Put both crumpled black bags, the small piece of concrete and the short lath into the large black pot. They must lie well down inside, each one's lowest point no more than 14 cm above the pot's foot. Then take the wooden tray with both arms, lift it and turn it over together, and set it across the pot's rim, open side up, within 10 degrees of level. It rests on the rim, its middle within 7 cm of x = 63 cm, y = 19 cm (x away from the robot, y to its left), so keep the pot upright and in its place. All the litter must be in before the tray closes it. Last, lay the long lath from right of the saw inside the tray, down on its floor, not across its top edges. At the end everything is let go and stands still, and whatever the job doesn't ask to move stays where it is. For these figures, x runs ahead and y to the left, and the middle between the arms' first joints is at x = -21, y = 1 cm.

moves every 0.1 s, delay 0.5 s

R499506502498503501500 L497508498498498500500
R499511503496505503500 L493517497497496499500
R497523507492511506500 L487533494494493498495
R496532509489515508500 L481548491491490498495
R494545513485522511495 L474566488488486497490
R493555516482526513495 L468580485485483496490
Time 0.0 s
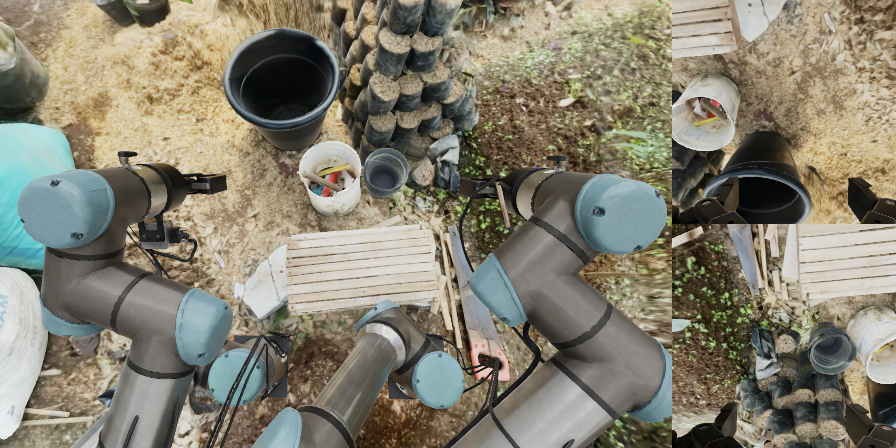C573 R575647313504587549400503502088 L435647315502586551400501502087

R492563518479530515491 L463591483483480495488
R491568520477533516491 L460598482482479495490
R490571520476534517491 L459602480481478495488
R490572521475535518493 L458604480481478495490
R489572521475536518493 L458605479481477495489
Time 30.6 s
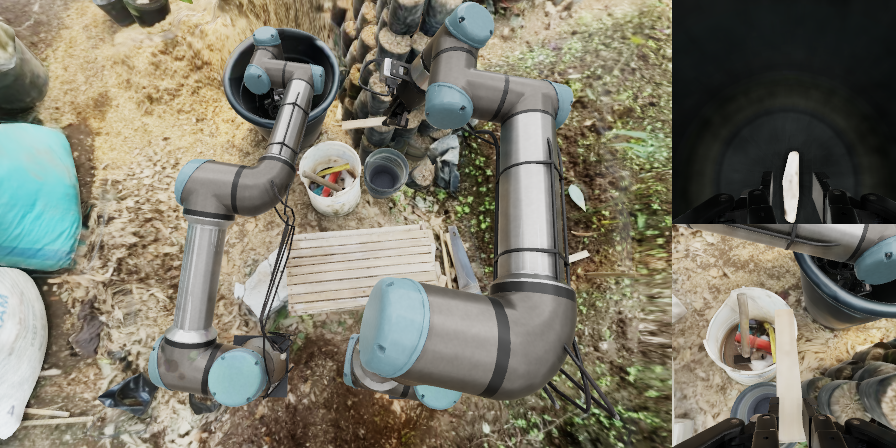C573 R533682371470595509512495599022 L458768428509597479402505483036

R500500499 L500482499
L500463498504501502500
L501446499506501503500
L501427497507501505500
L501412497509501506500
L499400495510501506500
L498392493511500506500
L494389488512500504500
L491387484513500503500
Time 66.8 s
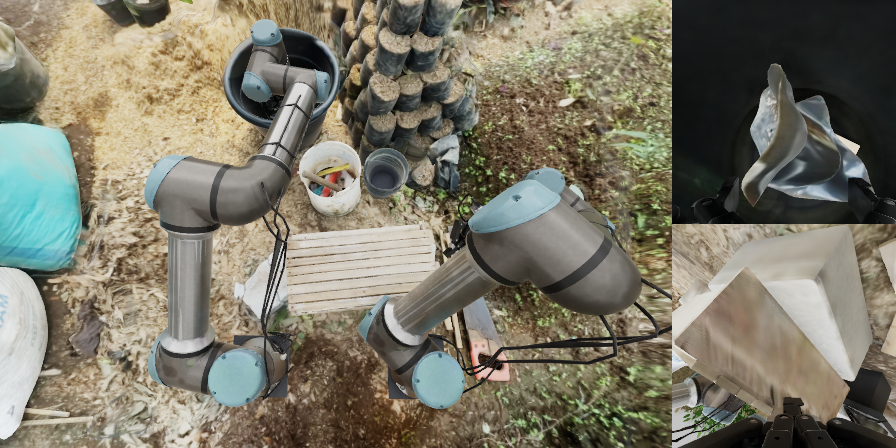C573 R580735295424531442564550442000 L462745428506600501414506449087

L470391473512503501500
L463401461511511501500
L457410451511519501500
L451432439508529502500
L448452430505537503500
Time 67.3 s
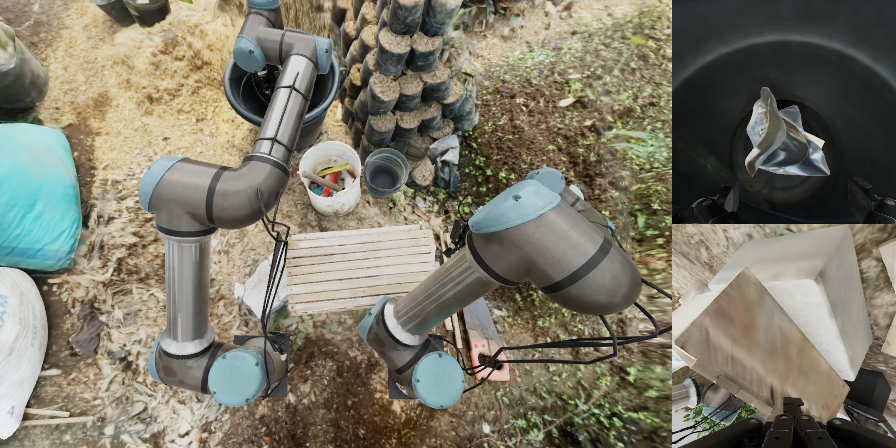C573 R580735295424531442564550442000 L459718424500600498414500449087

L447470424503543503500
L447482420501546503500
L452493414501548499500
L457501409500548494500
L469511404500544486485
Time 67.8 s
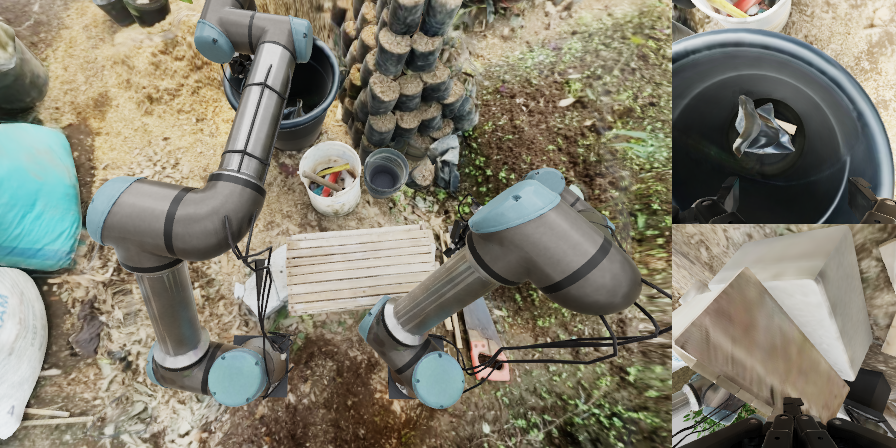C573 R580735295424531442564550442000 L447691411500600508406503465087

L480518401500541478485
L492525400499535470473
L501530401498531464473
L507532402497528460469
L511533403497526458476
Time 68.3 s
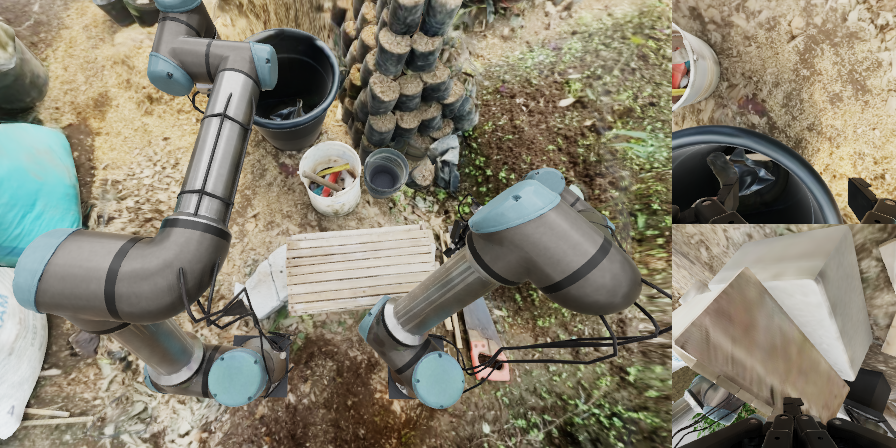C573 R580735295424531442564550442000 L432688386506600508401505513087

L513534403496525457471
L513533404496524457476
L513533404496523457471
L513533405495523457476
L514535404495523457470
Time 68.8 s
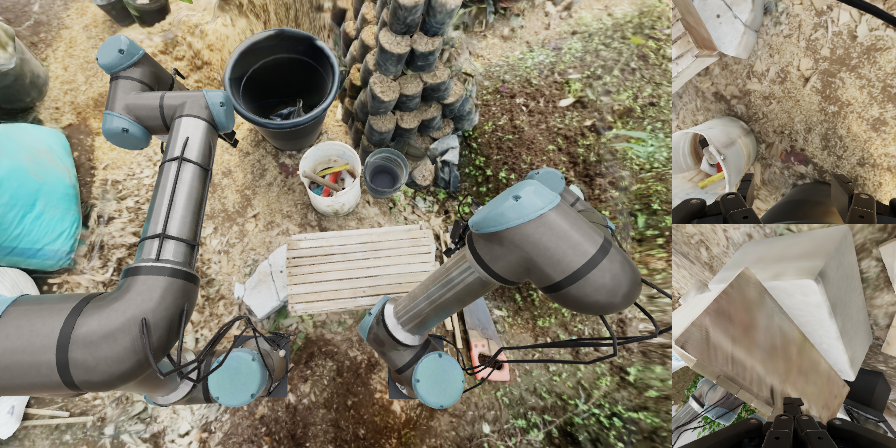C573 R580735295424531442564550442000 L430697356540592497418537544060

L514537404495523457475
L519543404495521459471
L524548406495520462476
L531556413496516469483
L537562419497512475489
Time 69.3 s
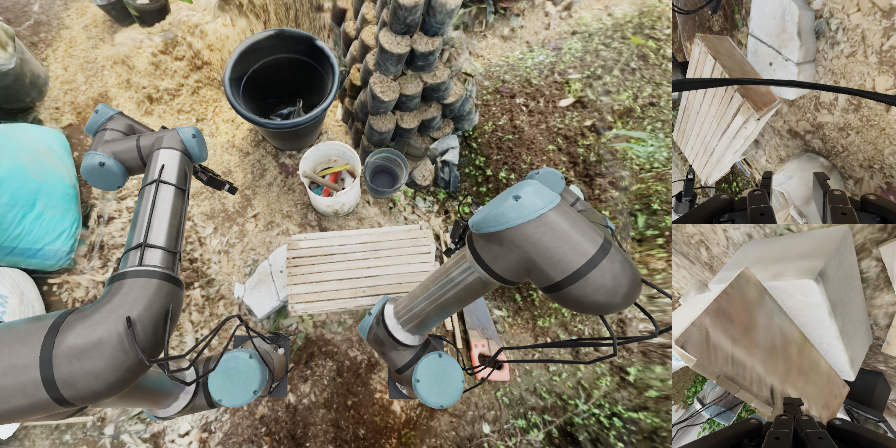C573 R580735295424531442564550442000 L434707327572566478456568558029

L539562433498508483495
L540560444498505489500
L534550458499503494500
L529541468499502497500
L520528479
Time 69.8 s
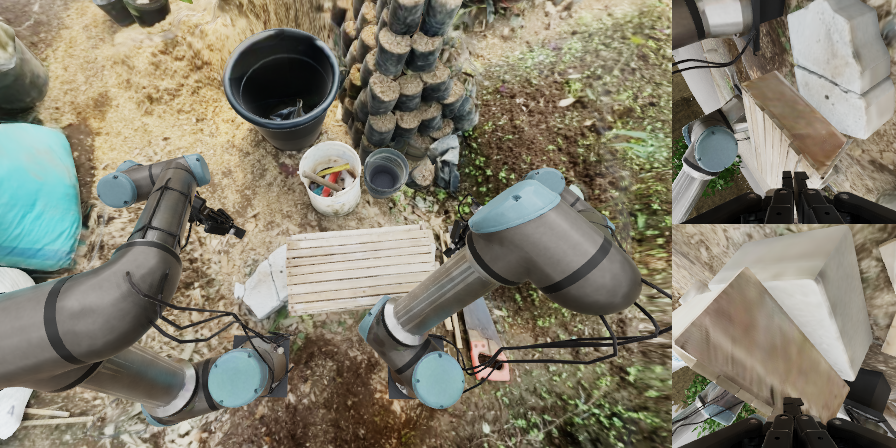C573 R580735295424531442564550442000 L441722300585534459497580560000

L512518487
L507510492
L503505496
L502502497
L501501498
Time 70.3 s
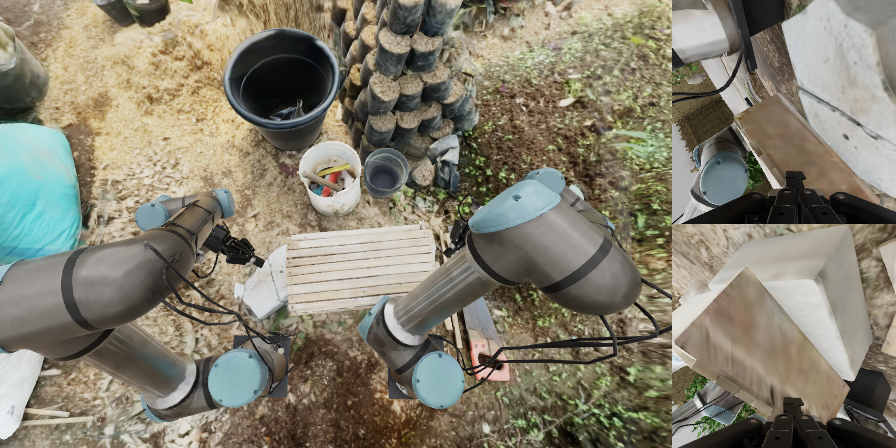C573 R580735295424531442564550442000 L450736287586525455507581559000

hold
hold
hold
hold
hold
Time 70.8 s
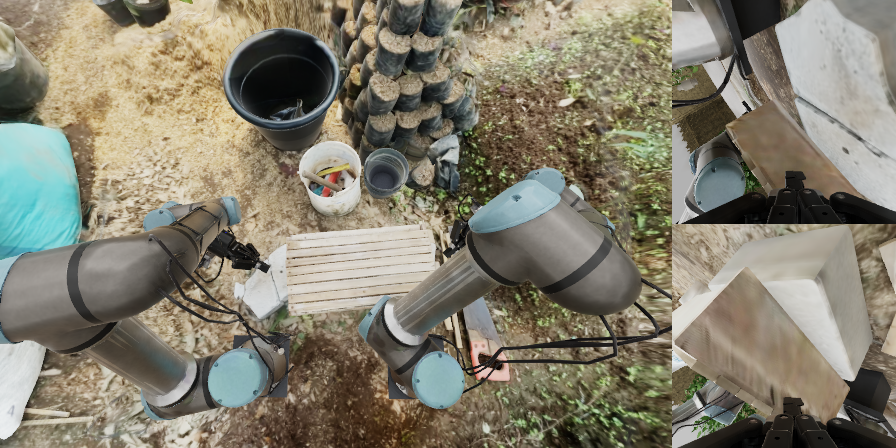C573 R580735295424531442564550442000 L453740285586525455508581559000

R496503495500499501500 L507501496
R491506491 L514503492500499500500
R486510485500498501500 L526505485500498501500
R481513480 L535507480
R481512482 L536506480
R482509485500498500500 L534506482501498501500
R485506489 L528504487
R488504493 L522502492
R491502496 L515501496
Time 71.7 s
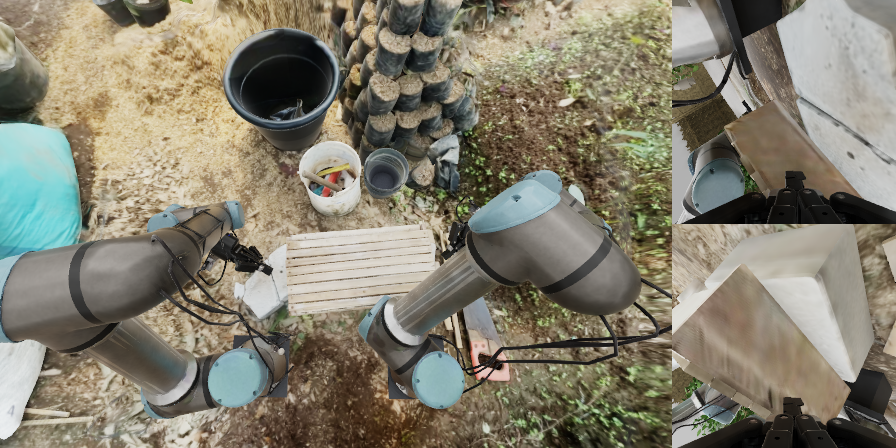C573 R578736292425530442564550443000 L457741282586525455507581558000

R494501498 L510500498
R495500499 L507499500
R496500500 L505499500
R497500500 L503499501
L502499501
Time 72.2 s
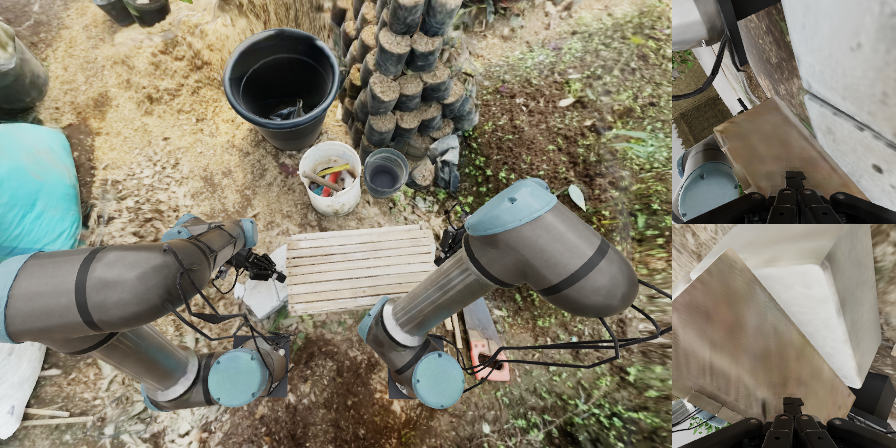C573 R573739288425530440565550443000 L466742278586526457505581559000

R498500500 L502499501
R498500500 L502499501
R498500500 L502499501
R498500500 L502499501
R498500500 L502499501
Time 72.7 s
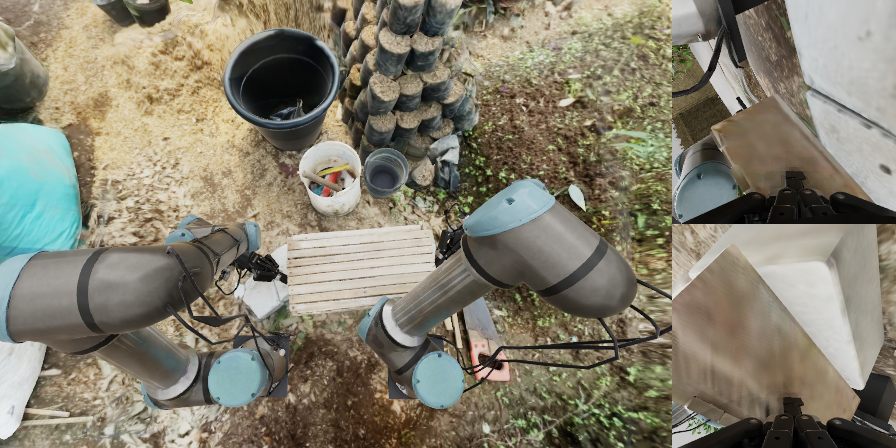C573 R572739288426530440566550444000 L467742277586526457505581559000

R498500500 L502499501
R498500500 L502499501
R498500500 L502499501
R498500500 L502499502
R498500500 L502499502
R498500500 L502499502
R497490502502500501500 L501490505503500499500
R496481504504500502500 L500480508505501499500
R493471508512500504500 L496470517513503499500
R490463512518500506500 L493463524520504498500
R486462515526500508500 L489462531527506497500
R483463517531500510500 L486462535533508497500
R481466517535499510500 L484464537536509496500
R480467517537498510500 L483465538538510496500
R480468516538498510500 L483465536539510496500
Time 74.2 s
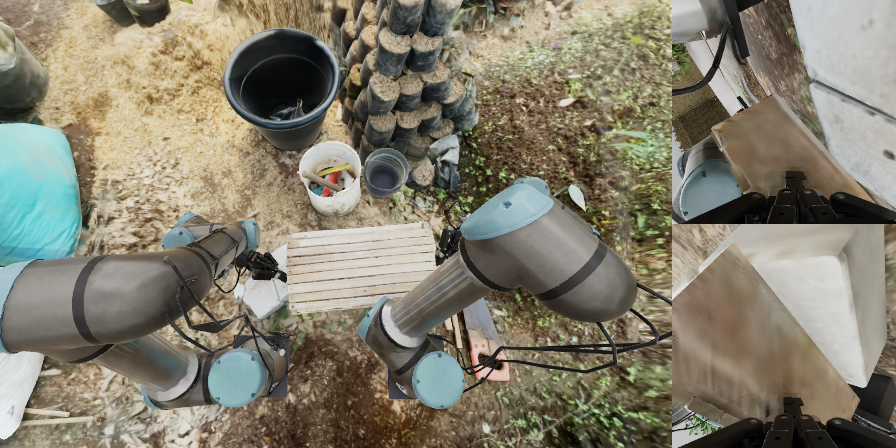C573 R572736289426532441565553446000 L467739279586527457506578562000

R480468516538497509500 L483464535540510495500
R481467515538496508500 L484463533539510496500
R481466514538496508500 L484462531539510496500
R482467513535496507500 L486462528536509496500
R483469513533496506500 L487463525534509497500
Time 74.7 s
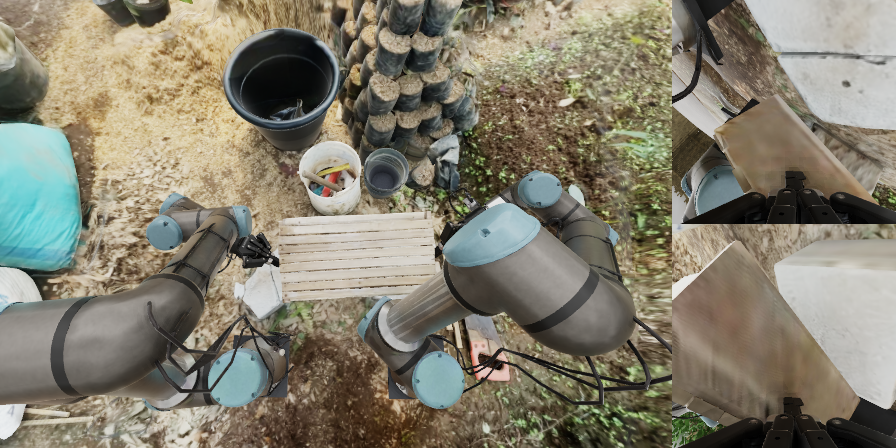C573 R568724294422543454559575470000 L462728289583540461515551585000

R485472511528496505500 L489467521530508497500
R487474510524496504500 L491471519526507497500
R490481507517497503500 L494478514518505498500
R492487504511498502500 L496485509512503499500
R494492502506499501500 L498491506507501499500
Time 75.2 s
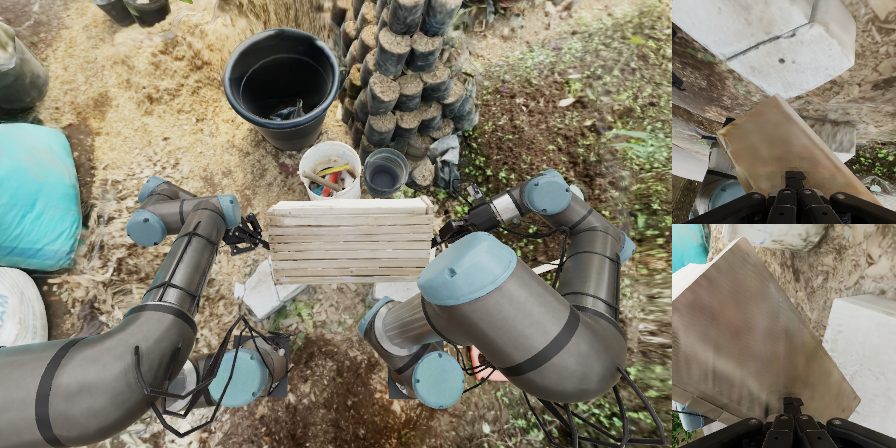C573 R563715299420552470554584504000 L457717298582550470526514595000

R495495501503500501500 L500494503504500499500
R496497500 L500496502
R497498500 L501497502
R497498499 L501497501
R497499499 L501498501
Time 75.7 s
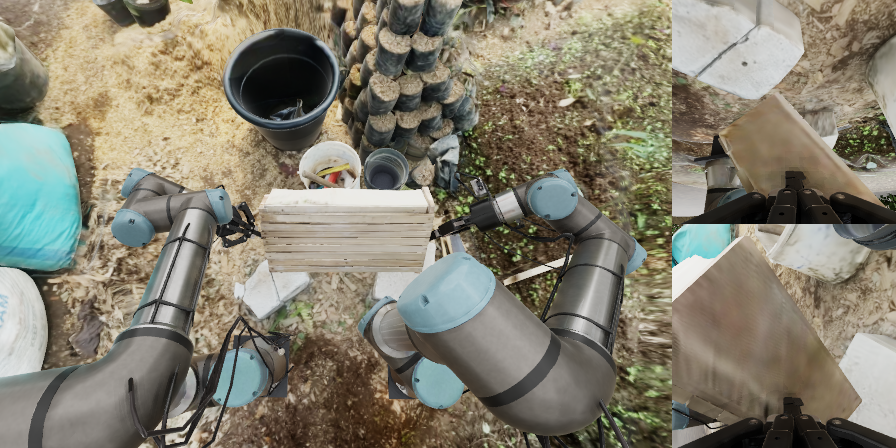C573 R561709301420556478551583523000 L455711302581554476532494595000

R497499499 L501498501
R497499499 L501498501
R497499500 L501498501
R497499500 L501498501
R497499500 L501498501
R497499500 L501498501
R497499500 L501498501
R497499500 L502498501
R496494502504499501500 L500493504504501500500
R494490504508499502500 L498488507509502499500
R491482508515497502500 L495479512516504499500
R488475512521496503500 L493472517522506498500
R486467517527495503500 L490465523528507498500
R484462521532494502500 L488459527532509498500
R482458526535493502500 L487455532535509498500
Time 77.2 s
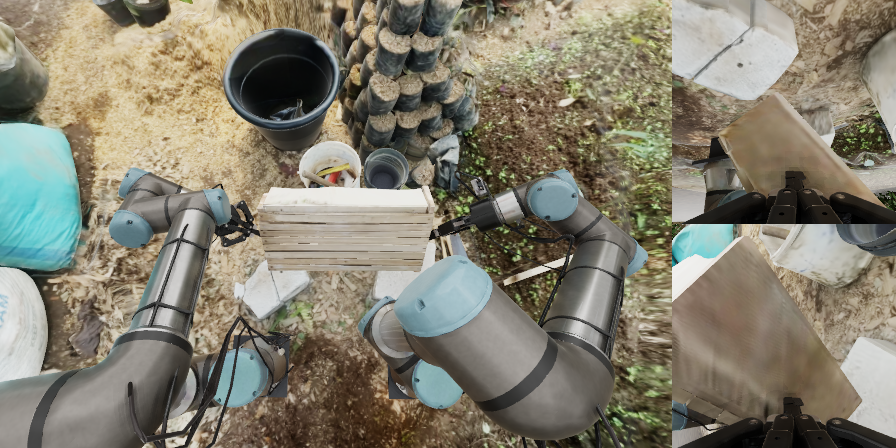C573 R560709302420556479551582525000 L454710303581554478532491594000

R481456530536492501500 L486452535537509498500
R480456534537492501500 L485452539538509498500
R479456538538492500500 L485452542539509498500
R478457542538491500500 L484453546539510499500
R477458545538491499500 L483454548539510499500
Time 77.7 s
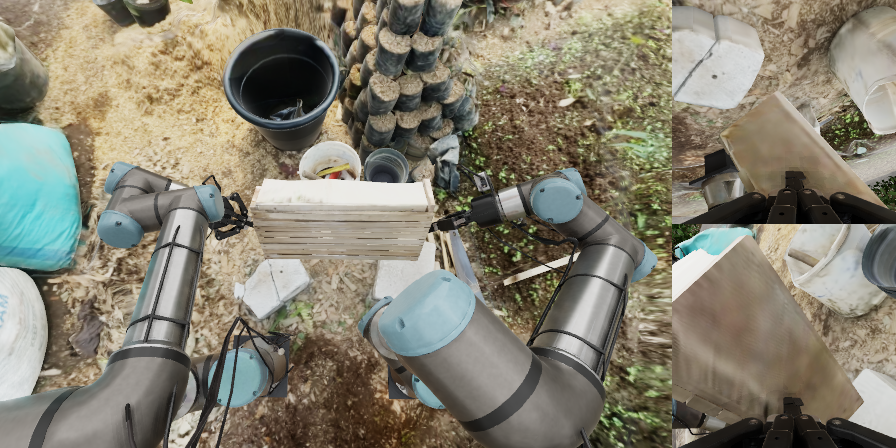C573 R558702306419558488548576545000 L452703308581557485537470588000

R476460550538491499500 L482456553539510500500
R475462554538491498500 L481459556539509500500
R473465559538491497500 L479463561539509500500
R471468563538492497500 L478466564538509501500
R469471567538492496500 L476470569538509501500
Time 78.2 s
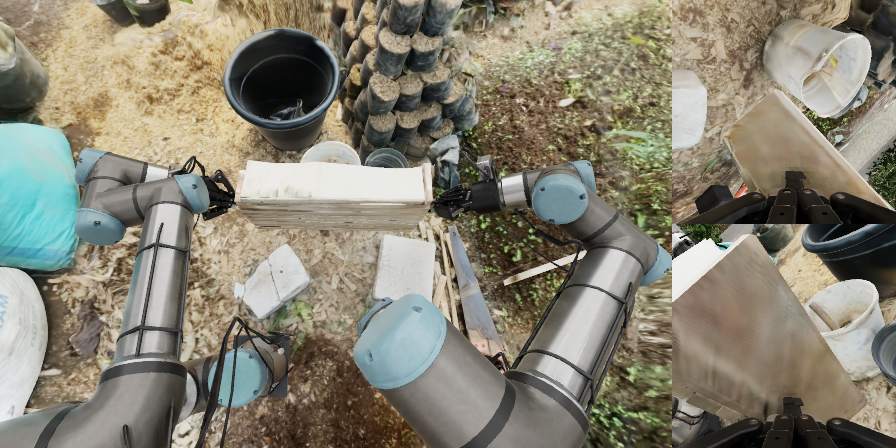C573 R553689316420559505543553573000 L447690319581559500544440566000

R467474571538492496500 L475472573538509502500
R466478575538492496500 L474476577538509502500
R464480578537492496500 L473479580538509502500
R463484580536493495500 L472482582537509503500
R463486580535493495500 L472485584536508503500
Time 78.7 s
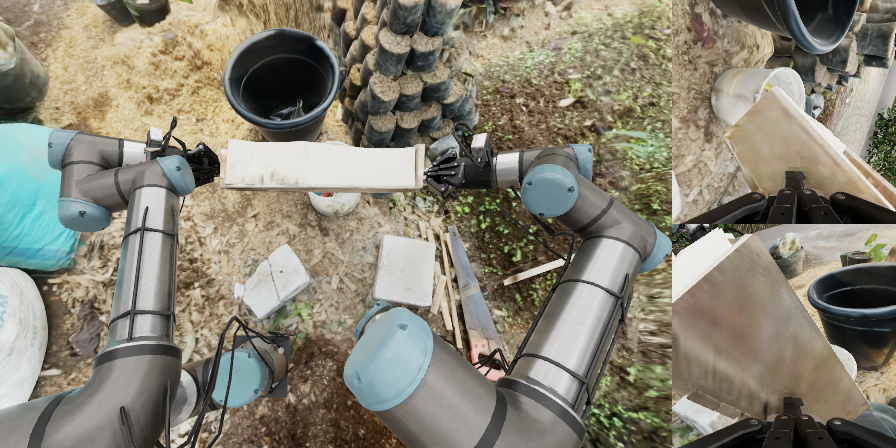C573 R546678335420556522536515592000 L440678338581556517550419530000

R462489581534494495500 L472488584535508503500
R462492580532494495500 L473490585533507503500
R462495580530494496500 L473493584531507503500
R463497580529495496500 L474495584530506503500
R463499580527495496500 L474498584528506503500
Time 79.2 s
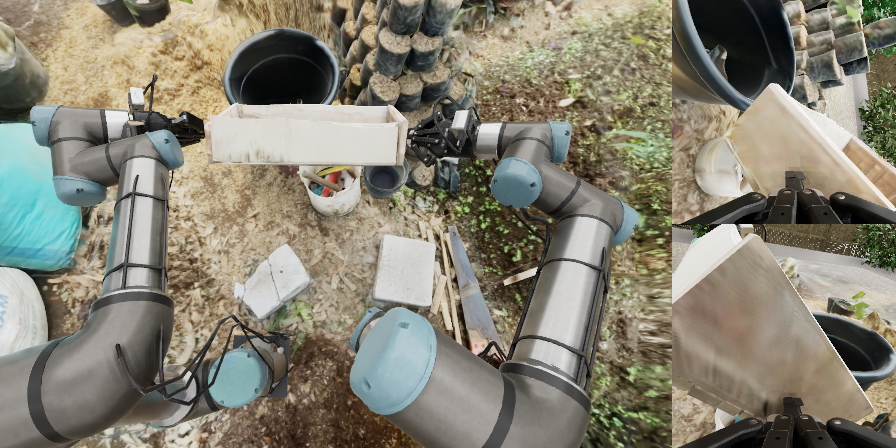C573 R537673358421549537529477593000 L431672362582549530554416493000

R463502580526496496500 L475501584526506503500
R463507579524496496500 L476505584524505503500
R463511578523497496500 L476509583523505503500
R464519576521497496500 L478516581521504503500
R465525573519497497500 L479523579520504503500
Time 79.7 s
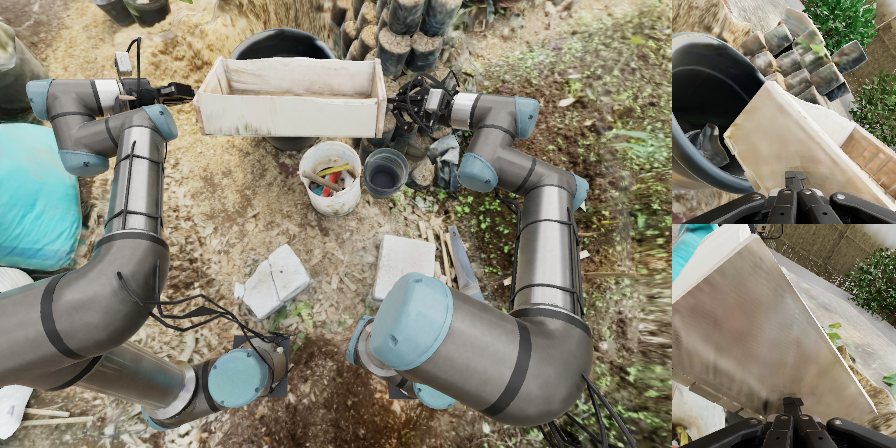C573 R528672383422541547522447582000 L422670387582541539555425463000

R469534565516498497500 L483531570517504502500
R471541557513498498500 L486538561514504502500
R476544543510498498500 L490542547511503501500
R480546532507498499500 L494543535508502501500
R484542520505498500500 L498539523505502500500
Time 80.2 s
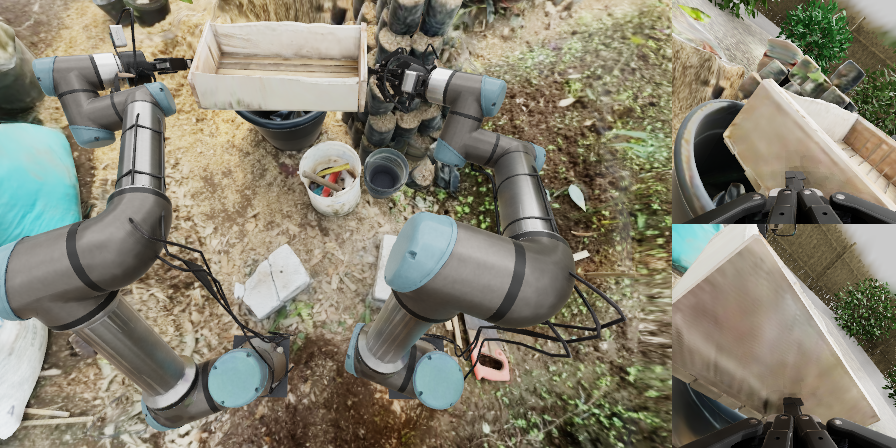C573 R521674405422533553517430569000 L414673409583535544556437446000

R487537512503499500500 L501535515504501500500
R489529506 L503527509
R490522502 L504520505
R491514500 L505512503
R491508499 L505506502
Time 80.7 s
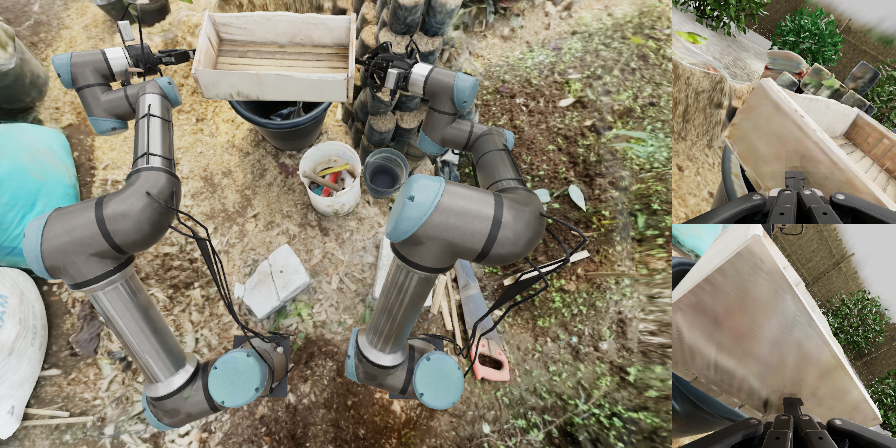C573 R515688422423529557514421560000 L409686427583531547556447436000

R491504498 L506502501
R491501498 L506500500
R491500498 L506499500
R491499498 L506498500
R491499498 L506498500
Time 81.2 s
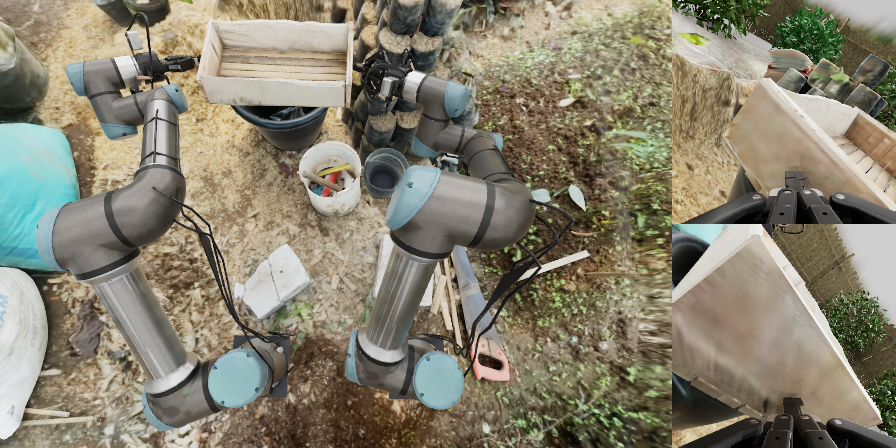C573 R514695424423528557515420558000 L408694429583530548556448435000

R491499498 L506498500
R492499498 L506498500
R491499498 L506498500
R492499497 L506498500
R492499497 L506498500
R492499497 L506498500
R493499497 L504499500
R495500497 L503499500
R497500497 L501499500
R499500497 L499500501
R506498492 L494497498
R513495488 L490495496
R527490479 L479492489500501500514
R540485472 L468489484500500500506
R556483460499500498500 L461484479500500500530
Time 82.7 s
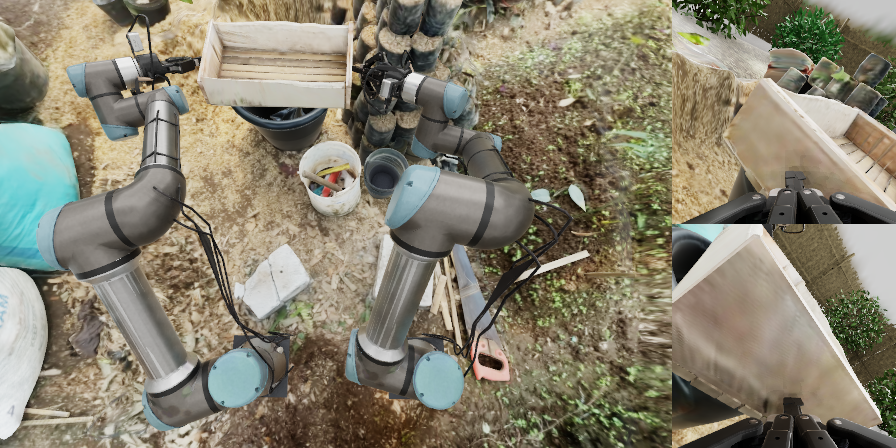C573 R514696424423528557515420558000 L408694429583530547556448435000

R568482450498500497500 L457481477500500500530
R577486442495500493514 L454480475500500500540
R583491436493500490506 L453479474501500500540
R586499432489500486513 L453479474501500500540
R587507429487500482513 L454479474501500500540
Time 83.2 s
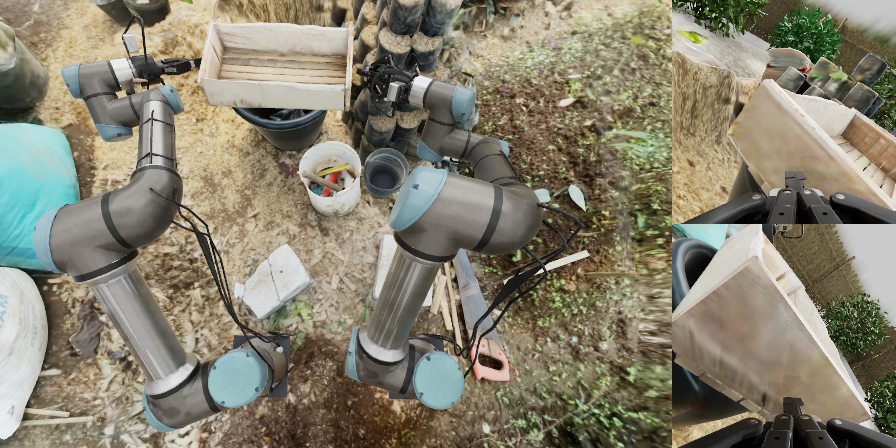C573 R519695419422528556514420559000 L404694427583530546555447435004

R587512427485499480510 L459481477501500500540
R587515426484499478510 L465483480501500500539
R587517425483499477515 L475487486501500501535
R587517425482499477513 L484490491501500501524
R588517426482500477516 L491493495501500501512
